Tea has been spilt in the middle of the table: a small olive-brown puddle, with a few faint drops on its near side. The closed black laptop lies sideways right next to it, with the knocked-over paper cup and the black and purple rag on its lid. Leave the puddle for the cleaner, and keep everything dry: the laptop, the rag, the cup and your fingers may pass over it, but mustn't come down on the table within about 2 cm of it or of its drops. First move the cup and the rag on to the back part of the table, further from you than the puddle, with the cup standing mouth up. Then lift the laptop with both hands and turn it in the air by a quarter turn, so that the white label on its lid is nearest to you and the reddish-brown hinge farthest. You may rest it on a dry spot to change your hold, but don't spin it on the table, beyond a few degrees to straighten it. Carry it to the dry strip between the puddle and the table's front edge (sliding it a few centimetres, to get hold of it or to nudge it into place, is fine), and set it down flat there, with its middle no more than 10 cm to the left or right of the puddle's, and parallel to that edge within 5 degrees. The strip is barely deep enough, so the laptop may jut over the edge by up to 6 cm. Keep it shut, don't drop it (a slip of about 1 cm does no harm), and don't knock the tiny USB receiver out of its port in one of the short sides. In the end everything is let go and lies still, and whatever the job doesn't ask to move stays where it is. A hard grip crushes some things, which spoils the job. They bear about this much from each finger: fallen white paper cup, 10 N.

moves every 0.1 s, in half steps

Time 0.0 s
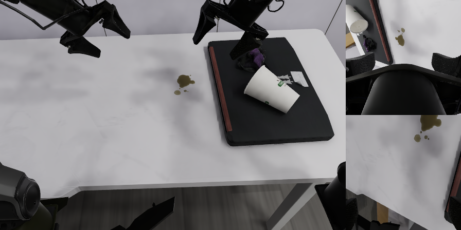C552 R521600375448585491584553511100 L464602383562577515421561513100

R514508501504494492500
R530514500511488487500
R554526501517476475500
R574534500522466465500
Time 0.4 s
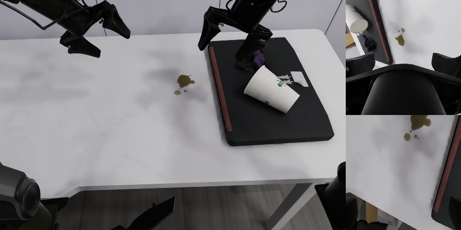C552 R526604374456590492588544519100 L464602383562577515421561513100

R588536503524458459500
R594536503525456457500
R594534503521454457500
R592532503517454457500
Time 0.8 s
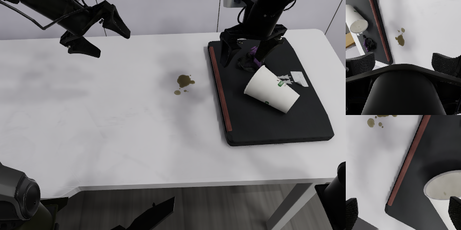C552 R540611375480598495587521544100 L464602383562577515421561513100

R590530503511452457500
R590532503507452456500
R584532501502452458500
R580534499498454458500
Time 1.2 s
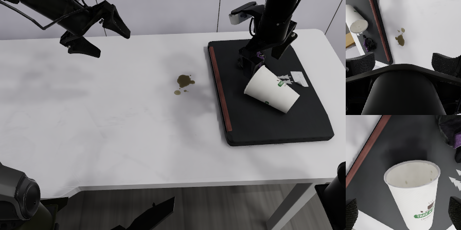C552 R554616376503600497576500565100 L464602383562577515421561513100

R554522497498468472500
R528510498497482484500
R508502496498492494500
R502500496
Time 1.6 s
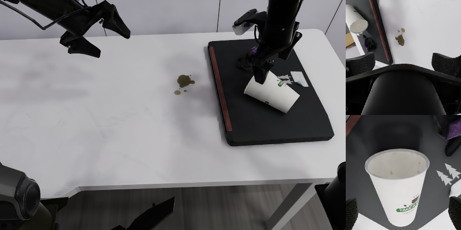C552 R559618376512599497569494572100 L464602383562577515421561513100

R502500496
R500500496
R500500496
hold
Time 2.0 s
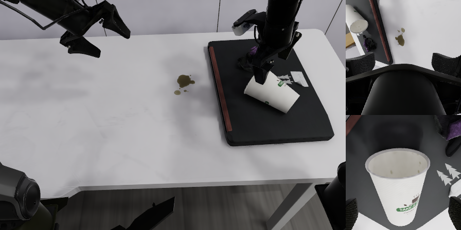C552 R559618375513599497568494573100 L464602383562577515421561513100

hold
hold
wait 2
R502518496494498498495
R503534490488496493495
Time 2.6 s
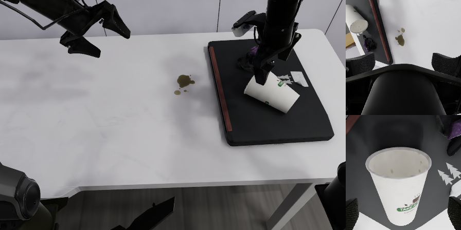C552 R559619375514599495567494574097 L464602383562577515421561513100

R507566488484496493495
R509588488482498491495
R506588494488498493495
R504578504492500498495
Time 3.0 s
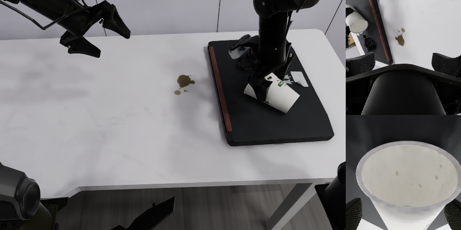C552 R561632371519597484565500576090 L464602383562577515421561513100

R502546508500502500495
R499520510502504502495
R500506508504504502495
R500502508504504502495
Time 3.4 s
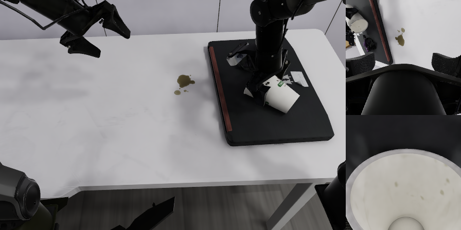C552 R561636371520597483565500576083 L464602383562577515421561513100

R499502510504504502495
R500502508504504502495
R502502508502502500495
R502500504502502500495
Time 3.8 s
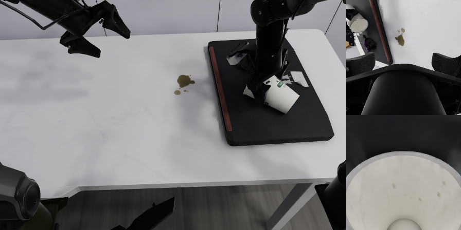C552 R561636372519597484565500576075 L464602383562577515421561513100

R500500502502502500495
R500500504502502500495
R500498502500500500495
R500498502500500500495
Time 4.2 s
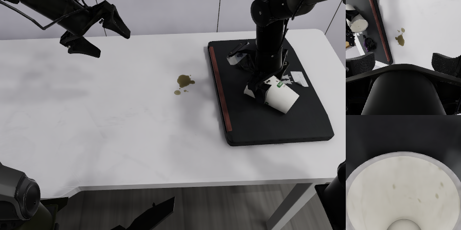C552 R561636372519597484566499575070 L464602383562577515421561513100

hold
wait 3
R500480500502500502500
R500460500506500502500
R500422500510498505500
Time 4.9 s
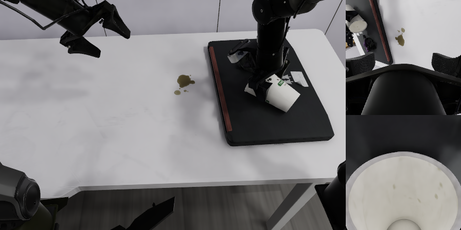C552 R561634373518597486566498575068 L464602383562577515421561513100

R500392498514498507500
R498414498510498505500
R498452496506498502500
R498484494
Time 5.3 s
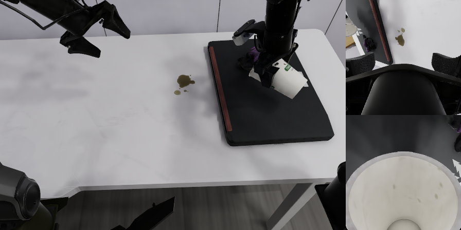C552 R561622373517598492566495575068 L464602383562577515421561513100

R496492494
R496492494
R498494494
R498494494
R498498494
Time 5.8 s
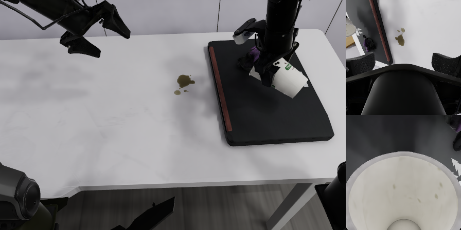C552 R561621373516598492566495575068 L464602383562577515421561513100

R498500496
R498500496
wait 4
R494482504506498506500
R490462507511496511500
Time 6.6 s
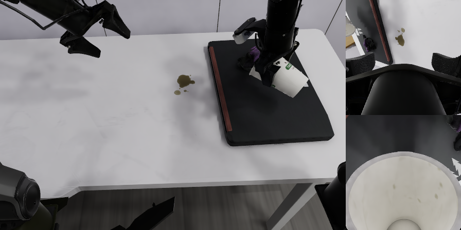C552 R561620373515599493565495576068 L464602383562577515421561513100

R450460531512490527500
R413466553510486541500
R384476571507482550500
R375486581505480552500
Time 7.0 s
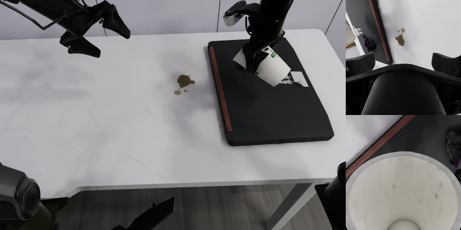C552 R547615379495600497558505581068 L464602383562577515421561513100

R373494583507478552500
R375496585509478553500
R375496587511480553500
R377494589513480553500
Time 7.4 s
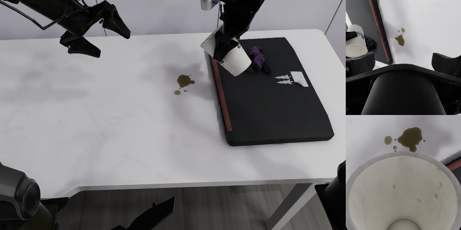C552 R527615390468595496543519588068 L464602383562577515421561513100

R377494589517482553500
R376494591519482553500
R376494591521482551500
R377496589523482551500
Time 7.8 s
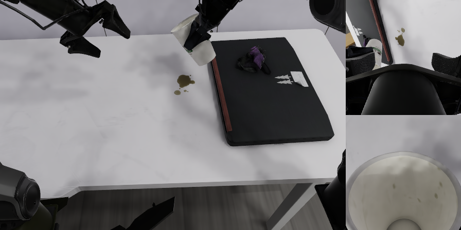C552 R507615403443582497527522594068 L464602383562577515421561513100

R375498587527484554500
R373498583529484554500
R373504583533486554500
R375508583537486556500
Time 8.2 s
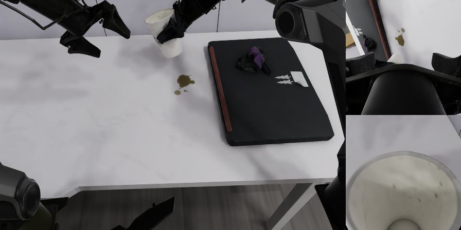C552 R487618416422562500511514598068 L464602383562577515421561513100

R394530572539490550500
R412550561537494544500
R448562541526500528500
R474560527515502515500
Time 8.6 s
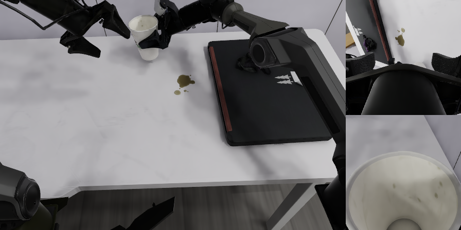C552 R474628423411545504504500600068 L464602383562577515421561513100

R493544518508504508500
R497526518506504506500
R499510516506506504500
R501508516504506502500
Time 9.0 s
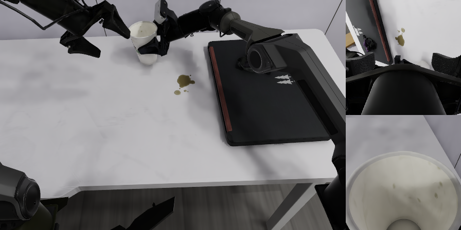C552 R473632423409542505504497600068 L464602383562577515421561513100

R503508512
R503508512
R503508512
R503510512
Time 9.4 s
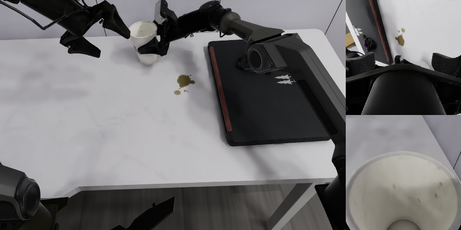C552 R473632424409541506505496600068 L464602383562577515421561513100

R503508510
R504508508
R504508506
R504506504
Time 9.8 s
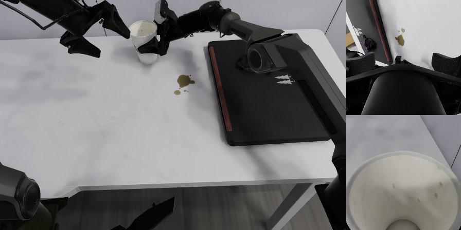C552 R473632424409541507506496600068 L464602383562577515421561513100

R502506502
R502506502
R502506502
R502506500
R500506500
R500504498
R502504498
R502504500
R500504498
R500504498
R500504498
R502504498
hold
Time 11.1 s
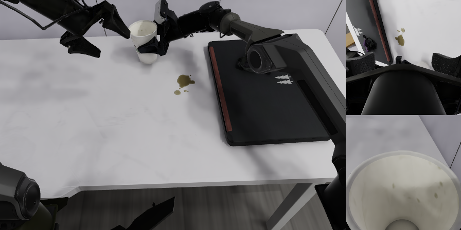C552 R473632425409541508507496600068 L464602383562577515421561513100

hold
hold
hold
R500502498498498500532
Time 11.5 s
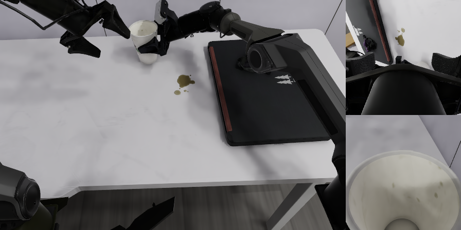C552 R473633425409542508507496600074 L464602383562577515421561513100

R502502498498500500532
R500492500500500500519
R500472504
R514450505
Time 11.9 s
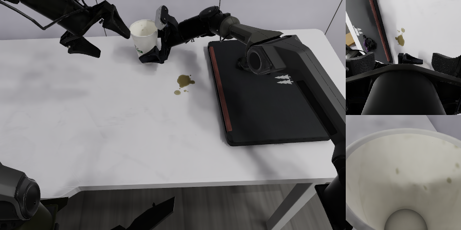C552 R474637424410544507507498600099 L464602383562577515421561513100

R530442504502500502500
R562424500500500502500
R586410497498502500500
R609416486490508491500
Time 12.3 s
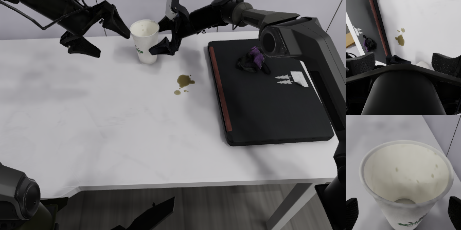C552 R485629424412546508509500600099 L464602383562577515421561513100

R619428481483516483500
R626452471475526475500
R628470467472534468500
R630484470472542464500
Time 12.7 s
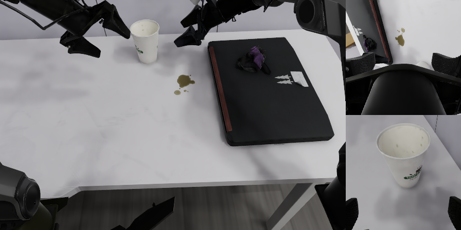C552 R505622419421560512523510597099 L464602383562577515421561513100

R632490474474546460500
R632496474478550461500
R634500472480552463500
R634502472486554465500
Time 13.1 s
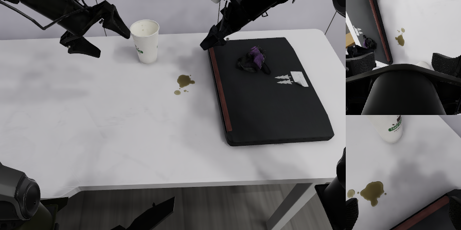C552 R527622412442579520550515585099 L464602383562577515421561513100

R636502474488556465500
R634500474494556468500
R634500474496556470500
R617498479501550476500
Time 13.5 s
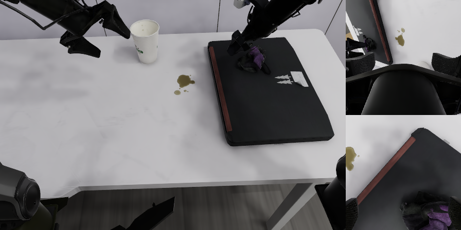C552 R548624406465589529574507566099 L464602383562577515421561513100

R603498482503544480500
R562494494505528488500
R532490500504516494500
R510488507504506500500
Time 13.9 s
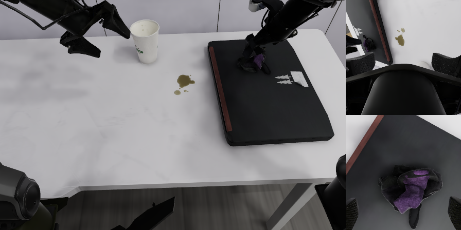C552 R558624404477591534583501555099 L464602383562577515421561513100

R504488506
R502488506
R502488506
R500490506
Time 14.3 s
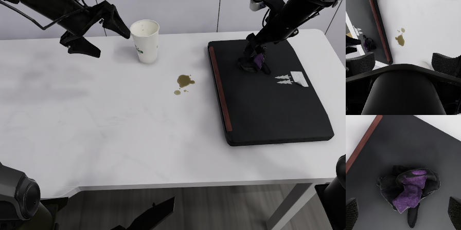C552 R558624404477591534584501555099 L464602383562577515421561513100

R500492504
R500494504
R500496502
hold
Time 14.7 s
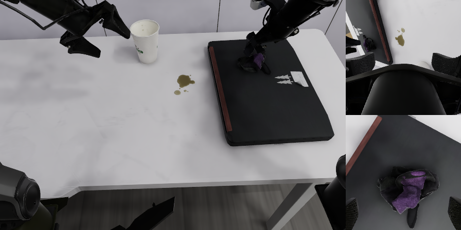C552 R558623405476591535584501554099 L464602383562577515421561513100

hold
R497516510
R497534518
R493566524
R489590523
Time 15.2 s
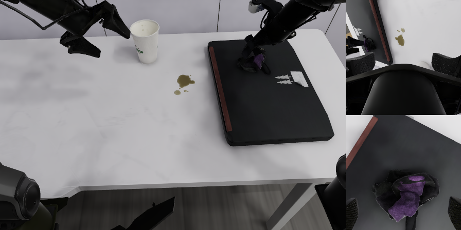C552 R558628407476590536585501553099 L464602383562577515421561513100

R489586519
R489576511
R490550501
R490530495
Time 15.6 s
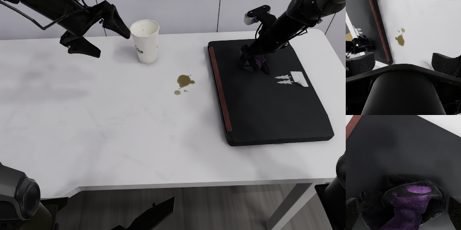C552 R558637411477590537585500552099 L464602383562577515421561513100

R492520492
R493518490
R493518490
R493518490
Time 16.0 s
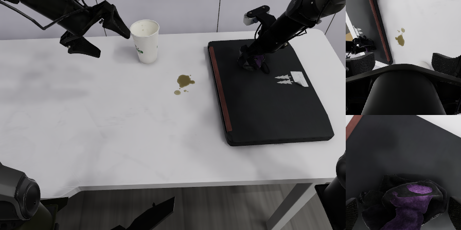C552 R557638411477590537585500553099 L464602383562577515421561513100

R495516490
R496510494
R498506496
hold
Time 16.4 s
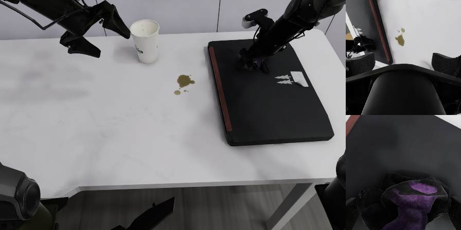C552 R557640410476590536584501554099 L464602383562577515421561513100

hold
hold
hold
hold
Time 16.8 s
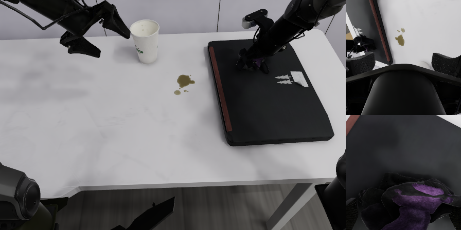C552 R557640410476590536584501554099 L464602383562577515421561513100

R500500500500502500460
R500500500500500500460
R500500502500502500460
R500500502500500500460
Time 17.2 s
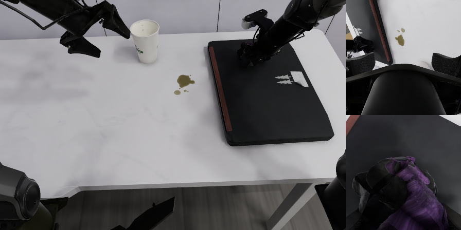C552 R557640409476591535584501554057 L464602383562577515421561513100

R500498502502500500460
R500498502502500500460
R500478502502500500460
R500456500500500500460
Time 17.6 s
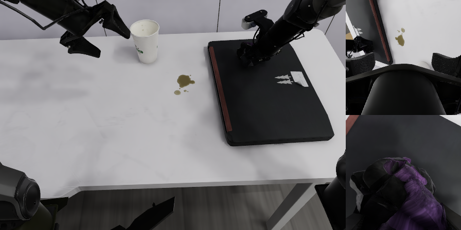C552 R557640409477591535584501554056 L464602383562577515421561513100

R500418500
R500386502
R500406504
R500444502
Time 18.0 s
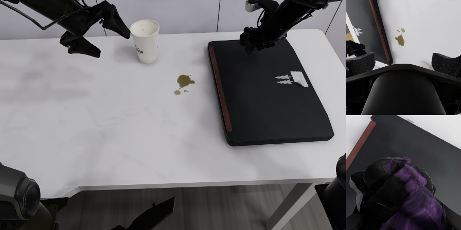C552 R557627410477591535584501554056 L464602383562577515421561513100

R500476500
R498488500
R498486500
R498486502
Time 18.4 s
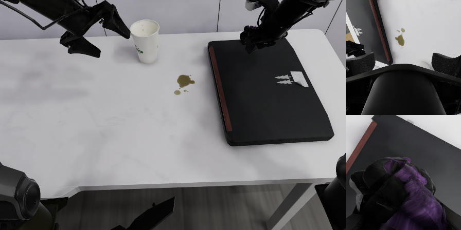C552 R557626409477591535584501554056 L464602383562577515421561513100

R500488502
R500490502
R500494502
hold
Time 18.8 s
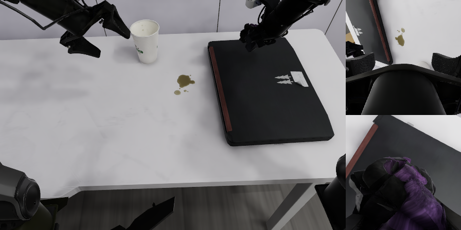C552 R557625409477591535584501554055 L464602383562577515421561513100

hold
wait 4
R479502511
R457504520502500500490
R418510537504498500490
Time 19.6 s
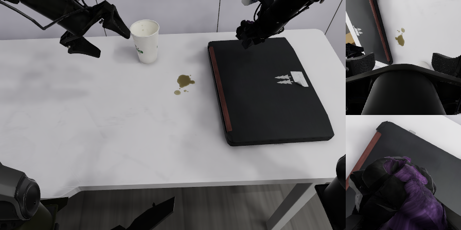C552 R553624412476590536584500554055 L464602383562577515421561513100

R391520548
R374522559506502502490
R372522563508504504490
R372522563510506507490
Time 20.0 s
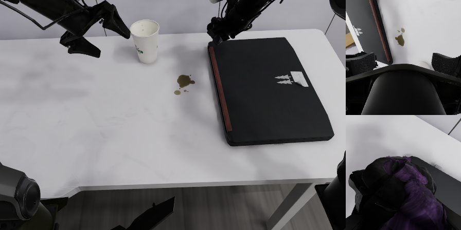C552 R532626421475589539584499555055 L464602383562577515421561513100

R374522565514508509490
R374530563515510511490
R374538563515512513490
R401562552513510513490
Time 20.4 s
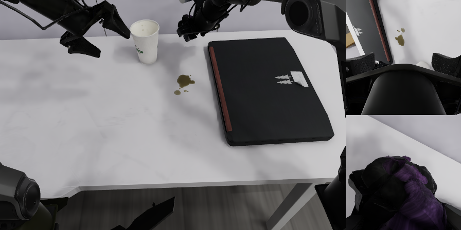C552 R512631430473584546586500551055 L464602383562577515421561513100

R428582540511508511490
R463582524508504506490
R485574515
R493542510
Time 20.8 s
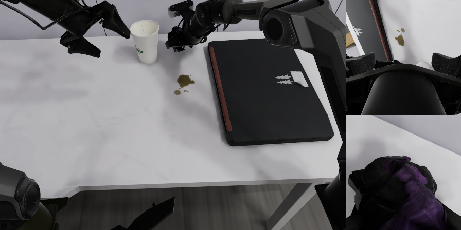C552 R505644433472583549587501549055 L464602383562577515421561513100

R496520508
R498510506
R500508504
R500508504
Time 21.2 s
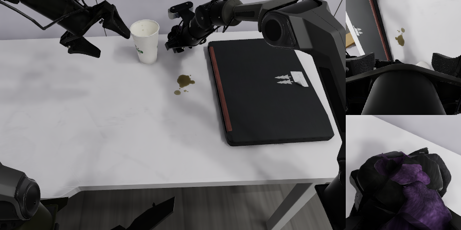C552 R505644434472582550587501549055 L464602383562577515421561513100

R500508504
R500508502
R502508500
R502506500
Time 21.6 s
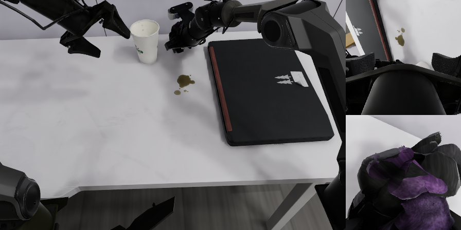C552 R505645434471581551587501549055 L464602383562577515421561513100

R502504498
R502504498
R502504498
hold
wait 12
